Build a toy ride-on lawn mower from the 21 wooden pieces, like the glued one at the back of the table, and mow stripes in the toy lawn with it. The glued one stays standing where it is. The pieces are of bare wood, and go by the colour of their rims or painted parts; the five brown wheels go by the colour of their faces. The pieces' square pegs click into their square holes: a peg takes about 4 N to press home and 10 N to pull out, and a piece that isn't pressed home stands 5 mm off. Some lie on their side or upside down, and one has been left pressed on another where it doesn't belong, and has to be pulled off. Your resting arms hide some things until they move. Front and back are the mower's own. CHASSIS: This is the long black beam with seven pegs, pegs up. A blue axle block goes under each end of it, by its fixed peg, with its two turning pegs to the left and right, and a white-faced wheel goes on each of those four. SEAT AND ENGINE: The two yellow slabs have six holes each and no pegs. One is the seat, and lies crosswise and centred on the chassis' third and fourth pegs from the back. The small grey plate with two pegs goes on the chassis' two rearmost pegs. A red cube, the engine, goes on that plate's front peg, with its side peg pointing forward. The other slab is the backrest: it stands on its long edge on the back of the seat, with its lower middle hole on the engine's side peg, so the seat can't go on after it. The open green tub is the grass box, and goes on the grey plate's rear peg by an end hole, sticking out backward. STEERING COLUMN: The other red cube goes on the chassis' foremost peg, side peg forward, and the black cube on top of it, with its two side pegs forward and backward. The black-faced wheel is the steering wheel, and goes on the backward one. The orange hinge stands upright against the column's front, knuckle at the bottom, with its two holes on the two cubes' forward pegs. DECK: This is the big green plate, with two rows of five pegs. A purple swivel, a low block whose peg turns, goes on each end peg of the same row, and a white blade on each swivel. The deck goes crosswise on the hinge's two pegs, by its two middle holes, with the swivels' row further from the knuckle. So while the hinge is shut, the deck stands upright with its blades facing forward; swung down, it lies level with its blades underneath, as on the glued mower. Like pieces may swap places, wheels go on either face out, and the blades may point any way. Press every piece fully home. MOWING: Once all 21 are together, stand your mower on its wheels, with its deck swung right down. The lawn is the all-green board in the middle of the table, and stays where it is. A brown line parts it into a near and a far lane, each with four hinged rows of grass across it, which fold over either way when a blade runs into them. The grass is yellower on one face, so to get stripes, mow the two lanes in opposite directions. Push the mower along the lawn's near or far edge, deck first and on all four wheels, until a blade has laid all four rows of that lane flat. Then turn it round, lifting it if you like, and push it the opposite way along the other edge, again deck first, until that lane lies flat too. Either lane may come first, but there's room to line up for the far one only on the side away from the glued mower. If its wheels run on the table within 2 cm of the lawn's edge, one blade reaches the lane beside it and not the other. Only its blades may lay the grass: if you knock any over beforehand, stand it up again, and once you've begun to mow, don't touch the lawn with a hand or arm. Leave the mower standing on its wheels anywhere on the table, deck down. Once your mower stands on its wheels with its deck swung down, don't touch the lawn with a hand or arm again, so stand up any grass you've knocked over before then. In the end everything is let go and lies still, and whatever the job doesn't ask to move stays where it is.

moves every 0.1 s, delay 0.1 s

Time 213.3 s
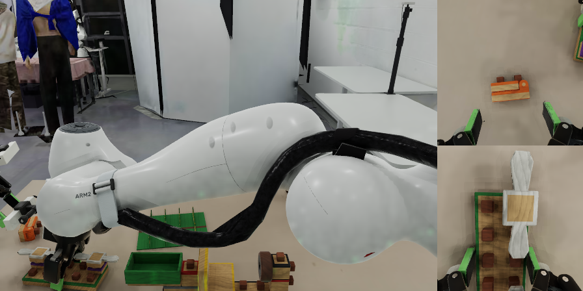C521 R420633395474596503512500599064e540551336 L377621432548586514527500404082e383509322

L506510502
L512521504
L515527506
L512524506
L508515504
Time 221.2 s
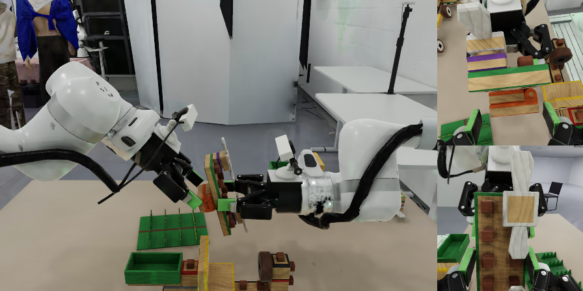C521 R502587403400500500500500600064e657560337 L495589403570571500500501400082e402502301

R565494485 L523493465500500506500
R563495486 L542502458500500509460
R562494487 L544505459500499511460
R562494487e514492442 L544508462500499518464
R563494486e510495443 L544509466500499522474
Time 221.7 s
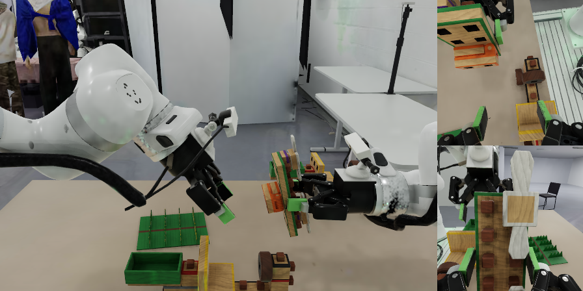C521 R536584398400500501501500600064e670551307 L511588384558581500499500400064e404502294

R562495486 L538511478500499526483
R562495487 L531512485500500528493
R562496488 L522511495501499528500
R562495489 L521509496500499527500
R563495488 L513506498500499520500
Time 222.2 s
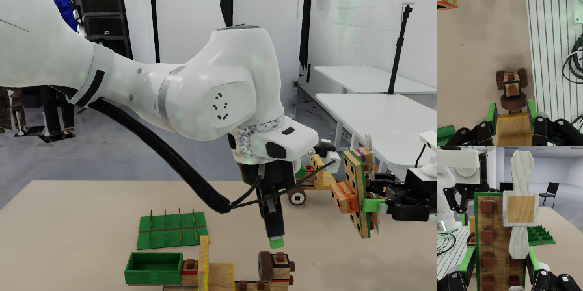C521 R572580391400500501501499600064e672549280 L528595373511599500499500400042e416508310

R563495488 L509502500500499513500
R561495489 L502499501501500505500
R558495490
R543497492
R530498494
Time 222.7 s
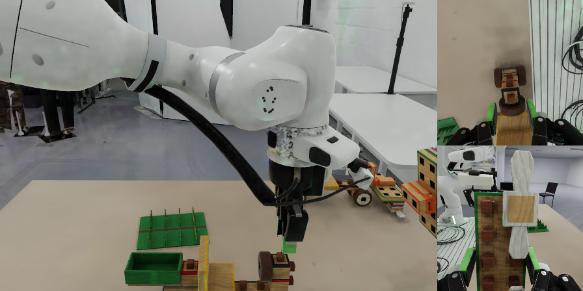C521 R602578387400500501501499600064e671549269 L531595373500600500499500400042e424513317

R511500498
R503500500
hold
hold
hold
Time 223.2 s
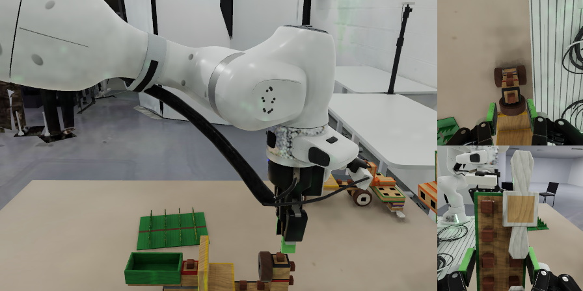C521 R605578386400500500500500600064e671549268 L531595373500600500499500400042e424513317

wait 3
L498510500
L497521500
L498525500
L499521501
L499514501
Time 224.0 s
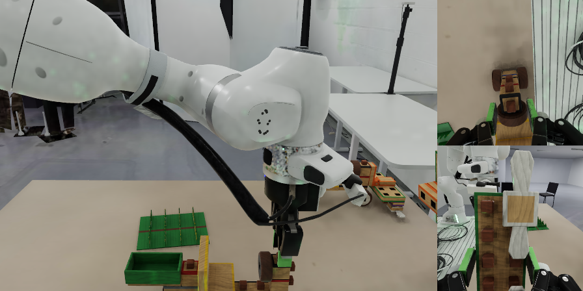C521 R605578386400500500500500600064e671550268 L530603373500600500499500400042e424513318

L499512501
L500506500499500500460
L501502500499500500460
L501499500499500500462
L501500500499500500469
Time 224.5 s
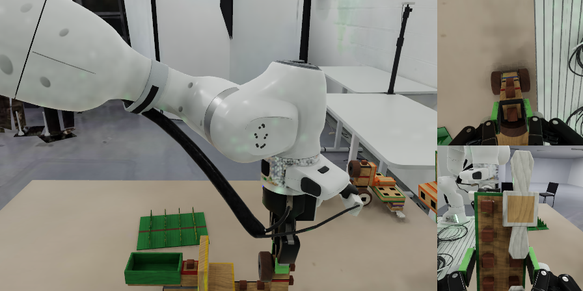C521 R605578386400500500500500600064e671550268 L529607373500600500500500400032e425514318

L501500500500500500469
L501500500500500500469
hold
L500500500
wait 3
R498501499492500500490
R495502498484499500490
R490504497471498500490
R486505497461498500490
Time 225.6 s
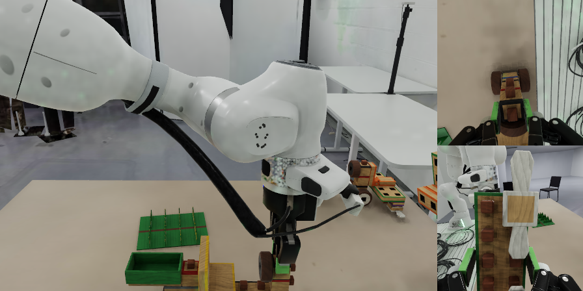C521 R604579385400500499499518598064e670547269 L529607373500600500500500400032e425514319

R485506497458498499490
R485506496457498499490
R486506496457498499490
R486506497457499498490
R485506497457498498490
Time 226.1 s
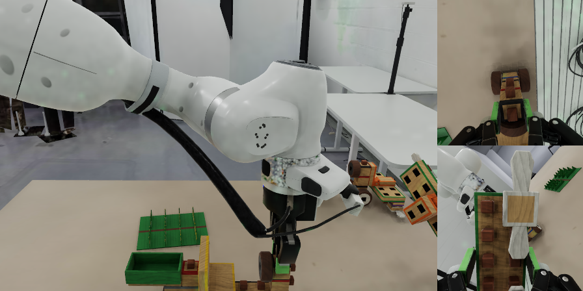C521 R596582383400500495498588548064e661530279 L529607373500600500500500400032e425514319

R485506496457498498490
R486507496457498498490
R487507497457499497490
R486506496457499496490
R485506497457498496490
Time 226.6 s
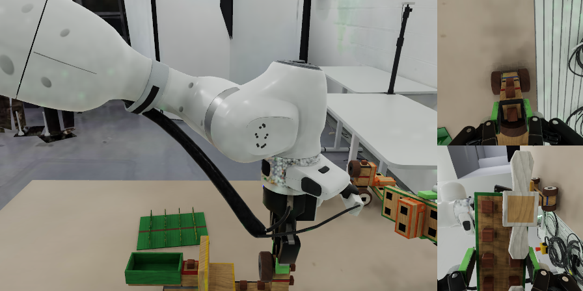C521 R589586380400501491504595469064e651519289 L529607373500600500500500400032e425514319

R485506497457498496490
R486506497458499496490e477485522
R486507496458499496490e476485520
R484508496457499495490
R482510498457498495490
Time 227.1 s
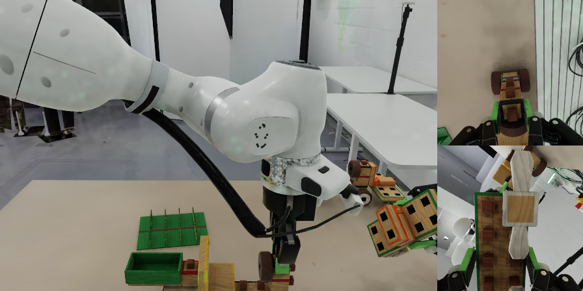C521 R582589378401501487512549414064e642513297 L529607373500600500500500400032e425514319

R482511497457499494490
R483512497458499494490
R482511497458499493490
R481511497457499493490e484495515
R481511498457499493490e484495515
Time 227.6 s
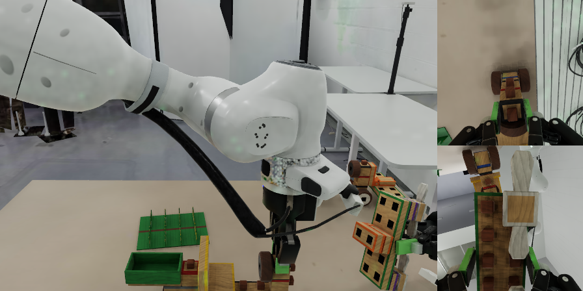C521 R571595375402500482516462409064e636511305 L529607373500600500500500400032e425514319

R481512497458498492490
R481511497458498492490
R478517498458499491490
R473521497458499492490
R464526498462499492490
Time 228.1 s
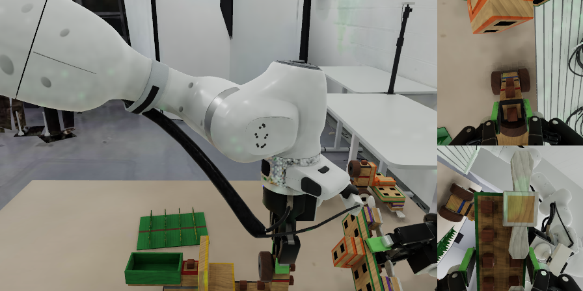C521 R560603373403500478508406466064e632511312 L529607373500600500500500400032e425514319

R461527499466499493490e498509525
R470518500480500495490
R480508501491500498490
R495501502497501499490
hold
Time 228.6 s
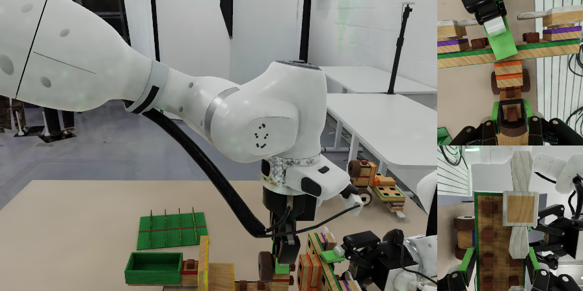C521 R546611372403499476501400499064e631514320 L529607373500600500500500400032e425514319

hold
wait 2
R497501501
R495500501
R494500501
R495500501
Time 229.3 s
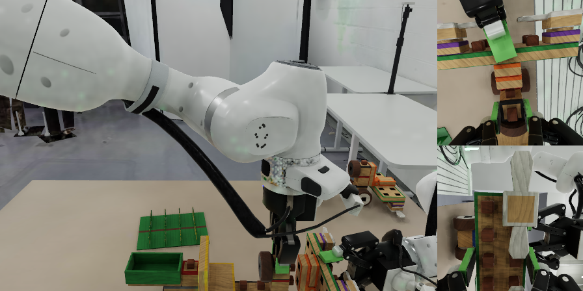C521 R545611372403500477501400499064e631514320 L529607373500600500500500400032e425514319

R496501501
R495500500
R494500500
R493500501
R493501501
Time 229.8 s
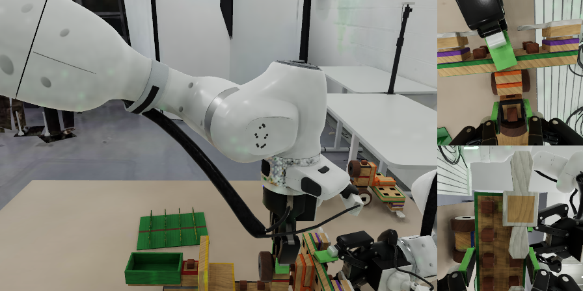C521 R543611372403499477501400499064e630514321 L529607373500600500500500400032e425514319

R493501501
R494501500
R492501500
R491501500 L502499500
R490501500 L503500500
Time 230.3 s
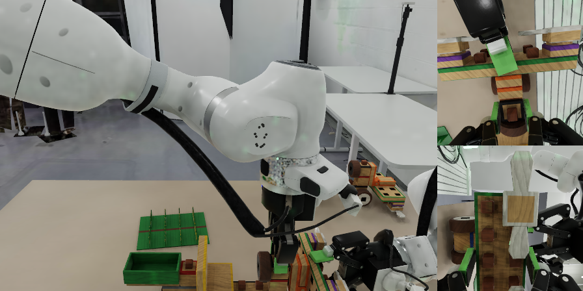C521 R541611372403499477501400499064e630514321 L529607373499600500500500400032e424514318

R490501500 L504500499
R490501500 L505500499
R492501500 L505500499
R493501500 L506500499
R493501500 L506499499
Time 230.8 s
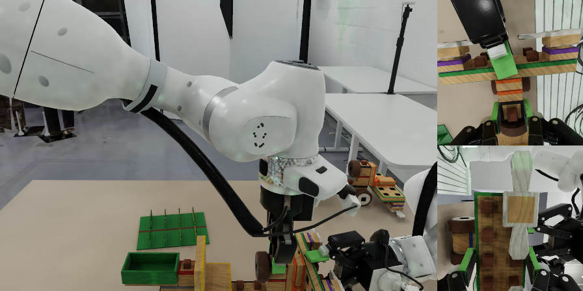C521 R539611372403499477501400499064e629514322 L528607373498600500500500400032e424514318

R493501500 L506499499
R494501500 L507499499
R494501500 L507500499
R494501500 L507500499
R494501500 L507500499
R494501500500499499518 L507500499
R494501500500499499518 L507500499
R500501501500499499518 L507500499
R510501504500500499511 L502500500
R535499509 L498500500499500501514
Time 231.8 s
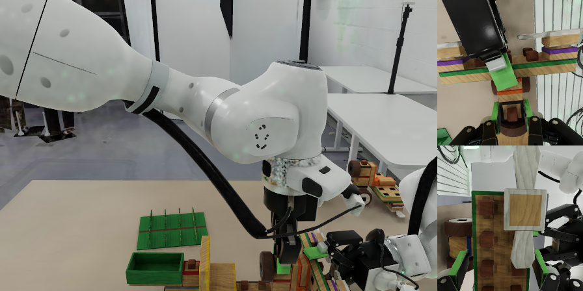C521 R538611373403500476500400499080e629514321 L530607373500600500500500400032e425514318

R551497510 L499499500499500501509
R547484509503499498500 L499494500500500500509
R531473506506499495500 L499488501
R504456500510498489460 L486478501
R489444498513498486460 L474472503
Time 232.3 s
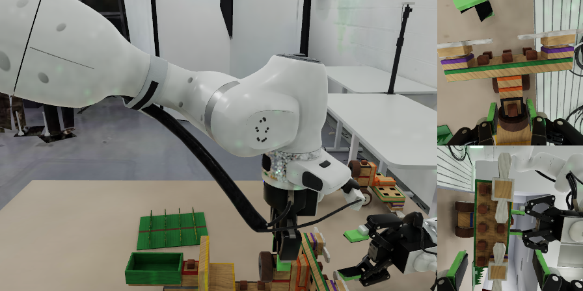C521 R557603378403506477495400492080e624511314 L529603373500600500500500400040e423513317

R481454495516497483464 L453476506
R480468496519496482473 L441485506
R479485496521494481483 L434492506
R477495496521493480492e433515456 L436491507
R477502496520491480500e453517456 L436491506
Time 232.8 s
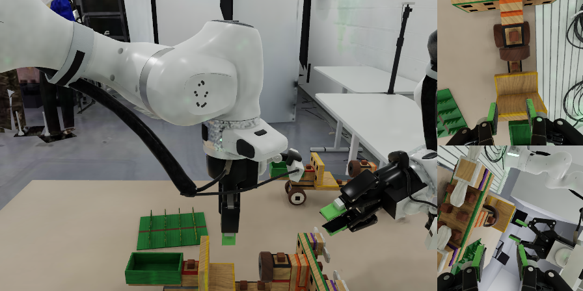C521 R545587376416549477465418454041e569505290 L500593377500600500500500400040e409504300

R477501497520490480500 L435491507
R479502497519487478500 L435491507
R478501497518486477500 L435491506
R477502498515485477500 L436491506
R480501498514485478500 L436491507
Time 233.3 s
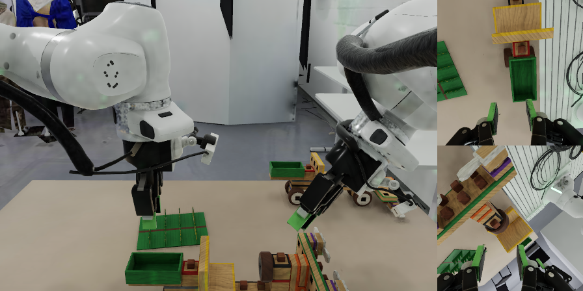C521 R534588375443580483456453424041e551515271 L469588380500600500500500400040e399501283

R480501498513483477500e487518477 L436491507
R479500498512483477500e490516480 L435491506
R478501499510482476500 L435491506
R480501500508482476500 L435490507
R481513500506483477500 L445492506
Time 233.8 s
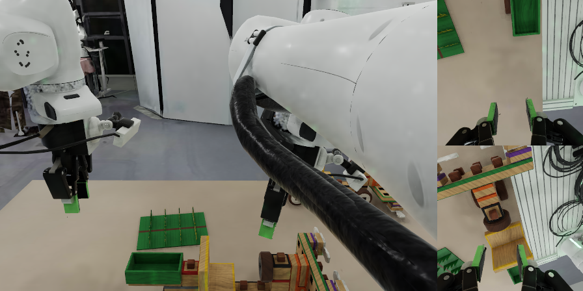C521 R522589373485599492473488405041e543526260 L435582384501600500500500400040e392501271

R482524501504484479500 L454494505
R486542502503486481500 L475498502
R488551502502489483500 L488499500
R493541502501493488500e488515502
R496524502501495493500e494507503
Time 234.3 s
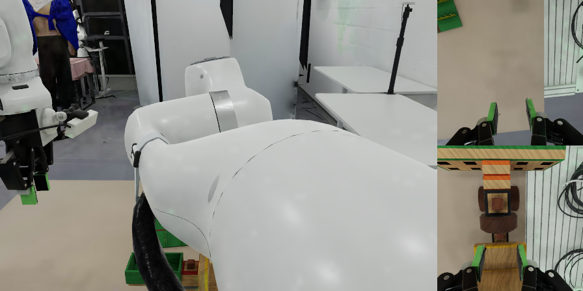C521 R512610372523597500498500400041e535536259 L420580386501600500500500400040e390502268

R498504502
hold
R502500502
R502500501
R502499501
hold
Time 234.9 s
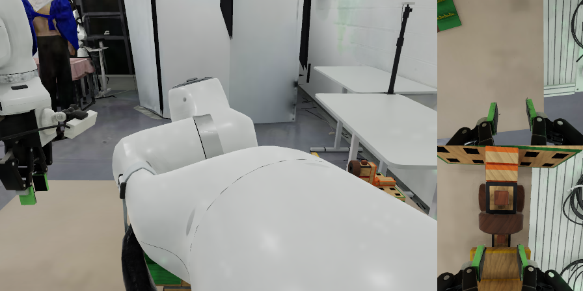C521 R512611373524597500500500400041e533538259 L420580386500600500500500400040e390502268

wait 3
R503510500
R506520500
R507525501
R506521502
R503514501
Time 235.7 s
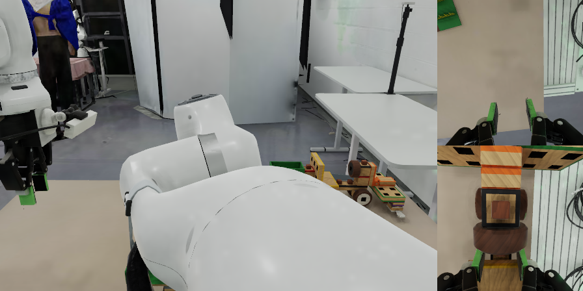C521 R514618373525597500500500400041e533539259 L419580386500600500500500400040e390502268

R503512501
R501507500500500500460
R500503500500500500460
R499500501500500500462
R500501500500500500468
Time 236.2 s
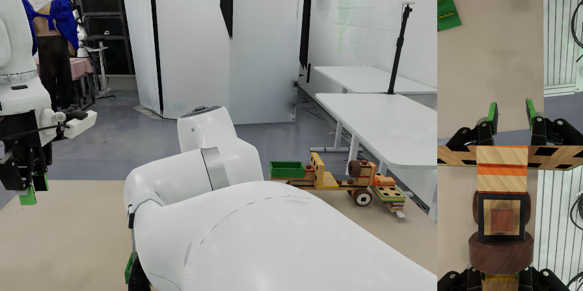C521 R515621373525597500500500400032e532540259 L419580386500600500500500400040e390502268

R500501500500500500468
R500501500500500500468
R501494502499496501490
R503488504498491501490
R508482511495479503490
R512480516492469505490
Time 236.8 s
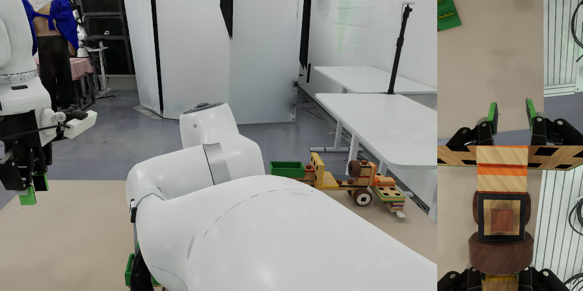C521 R516619374524597501511498401032e533538260 L419580386500600500500500400040e390502268

R514482521492463507490 L504501502500500499506
R515485522493461507490 L508501503500500499506
R514488520494460506490 L529503511500499494500
R514489520494459506490 L547503519501498490500
R515491522496460507490e531467528 L561505525501498488500
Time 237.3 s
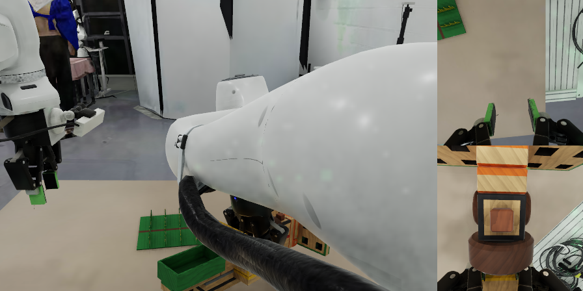C521 R523612385512599499579490439032e544521273 L430581389508600501501501400046e392502273

R514494522497460507490e534468530 L563505526501498487500
R514498521498459507490 L566504526501498486500
R514500521498459506490 L565504526501497486500
R514499522499460507490 L566504525501497486500
R513498521500460507490 L566504526501498486500
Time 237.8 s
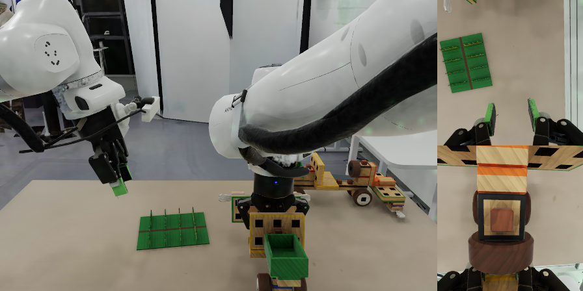C521 R530611395500600498599500511032e560509287 L463583402531595504506503400046e396501289

R513498522502459508490 L565506525501498486500
R513499521503459507490 L566508524500498486500
R513502521504460507490 L567510520500498486500
R513504521504460507490 L567511520501498486500
R512507522505460508490 L566513518501498486500
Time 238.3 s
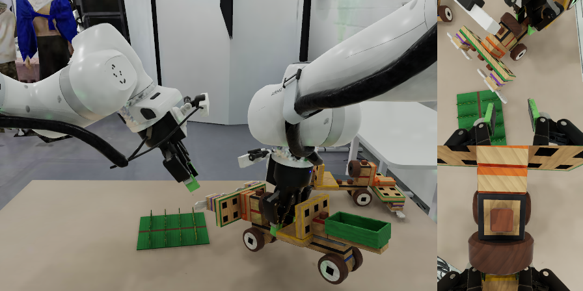C521 R537611406488599498563510577032e574503300 L497587414553585507511502401046e405504307

R512508522506460508490 L565515516501498486500
R509508521507462507490 L559521507500499487500
R505505514505476504490 L532514502500499493500
R507504515505476505490 L529517497500499494500
R505506514506473506490 L523512496501499494500
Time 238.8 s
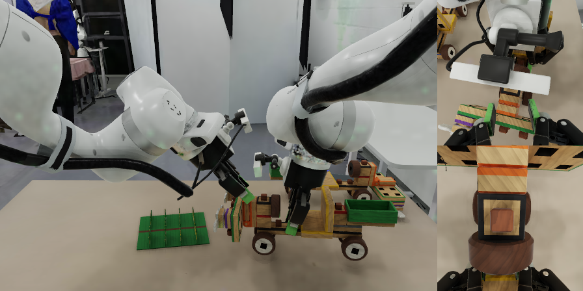C521 R543615414480598497508505600032e573505307 L520595417566574509513500401046e414510319

R508510515506477506490 L526519494501499494500
R504512508503488503490 L510511499
R496510503501496501490
R497506502 L499497501
R499502503
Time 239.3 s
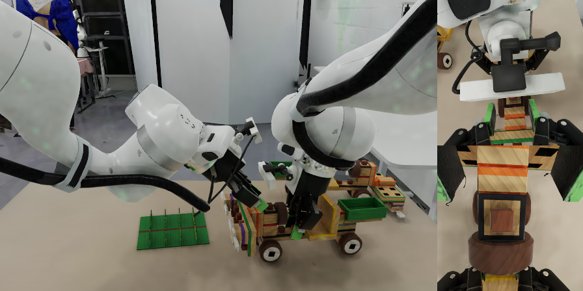C521 R545621417475597496487501599032e570507310 L527600415570571510514500401046e416512321

R500500500500500500490 L500500500
hold
hold
hold
L501512499
L502525498499501501500
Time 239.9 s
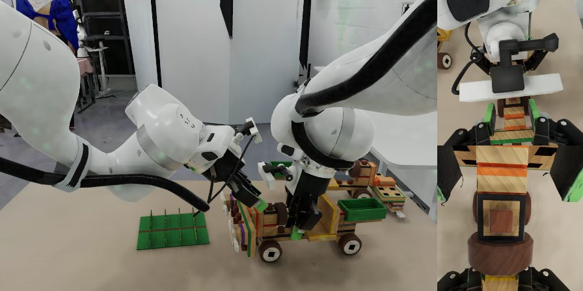C521 R545621417475597496487501599032e570507310 L527600415570571510514500401046e416512321

L488520497
L474504498
L468496496
L473505493
L483513496
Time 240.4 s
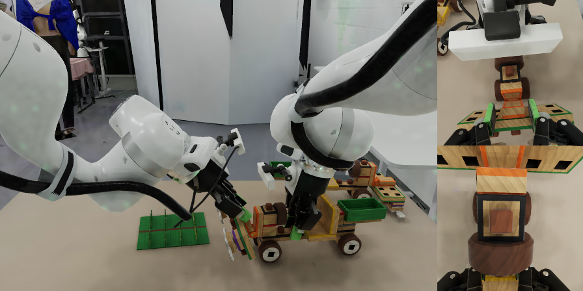C521 R545621417476597496487501599032e570507310 L517606413569572509513499401046e414511320

L485512498
L487512498
L490514498
L494517499
L496519500
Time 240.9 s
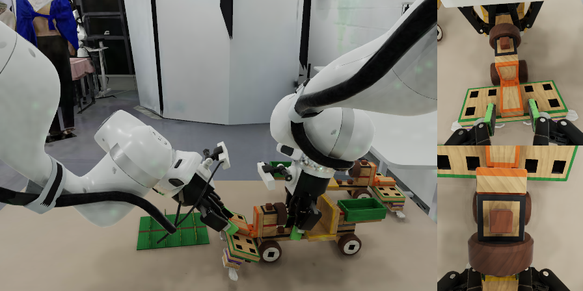C521 R545621417476597496487501599032e570507310 L511615412569572508513499401046e412510320

L498513500
L500506500
L500499500
hold
L500495500
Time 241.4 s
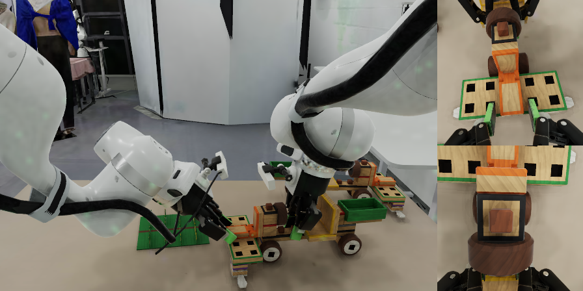C521 R545621417476597496487501599032e570507310 L510618412569571509513499401046e413511322

L500490500
L500492500
L499497499
L499502500
hold
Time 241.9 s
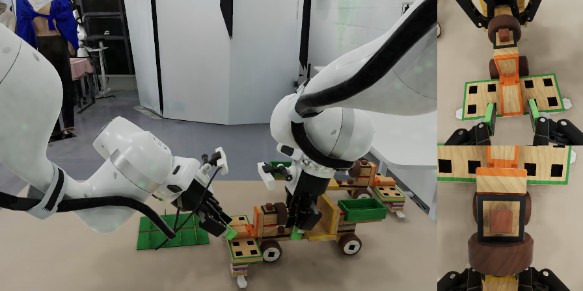C521 R545621417476597496487501599032e570507310 L510616412570571509514499401046e412511321

hold
hold
R498502500 L497481500
R495504499 L495462499
R488504498 L488453497
R483504498 L481462495
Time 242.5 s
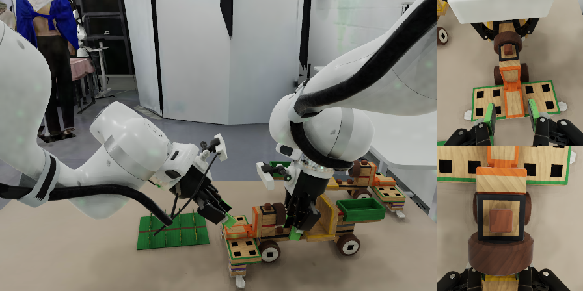C521 R543621417475597496487501599032e570507310 L509606412570571509513500401046e410508317

R479504498 L476470496
R477504498 L476465496
R476504498 L474478495
R475504498 L473495495
R475504498 L472506496
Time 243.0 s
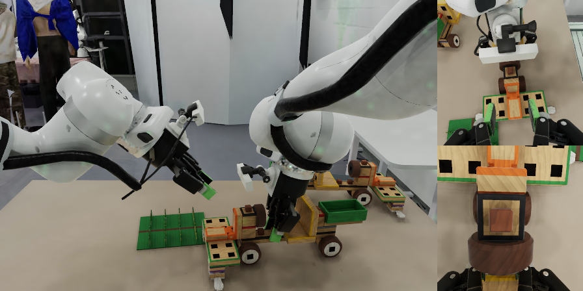C521 R531621415475597495486501599032e566509309 L497591411569571509513499401046e404503304

R475504498 L474500496
R474504498 L473497494
R474504498 L473499494
R474504498 L473500495
R475504498 L474499496
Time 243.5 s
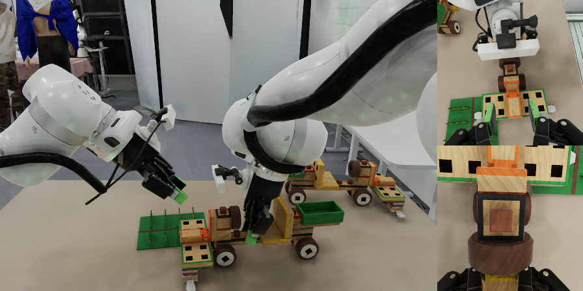C521 R517621413475597496486501599032e561511308 L483592409569572509514499401046e400502299

R475504497 L474499495
R474504497e481510497 L474500495
R474504497e481511497 L473499495
R474504497 L472500495
R475504498 L473500495
